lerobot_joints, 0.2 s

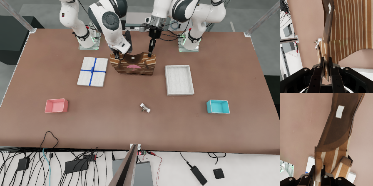R joints 91 12 -50 -98 13 89 -63, 355 -138 337, -27 -12 -95, 94 18 -29, 14. L joints -12 -21 -42 -139 13 152 38, 365 90 342, 54 -17 -82, -80 18 -57, 13. Camera 872 33 1034, -31 -1 -95, -2 100 0
{"right_j1.pos": 91.1, "right_j2.pos": 11.8, "right_j3.pos": -50.4, "right_j4.pos": -97.9, "right_j5.pos": 12.9, "right_j6.pos": 88.8, "right_j7.pos": -63.0, "right_grip.pos": 16, "left_j1.pos": -11.5, "left_j2.pos": -20.9, "left_j3.pos": -41.9, "left_j4.pos": -139.4, "left_j5.pos": 13.2, "left_j6.pos": 151.6, "left_j7.pos": 37.8, "left_grip.pos": 14}

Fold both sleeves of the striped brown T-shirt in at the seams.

{"right_j1.pos": 95.1, "right_j2.pos": 6.3, "right_j3.pos": -50.5, "right_j4.pos": -105.2, "right_j5.pos": 10.2, "right_j6.pos": 93.4, "right_j7.pos": -57.7, "right_grip.pos": 1, "left_j1.pos": -12.7, "left_j2.pos": -25.0, "left_j3.pos": -43.8, "left_j4.pos": -145.5, "left_j5.pos": 12.4, "left_j6.pos": 155.3, "left_j7.pos": 33.6, "left_grip.pos": 0}
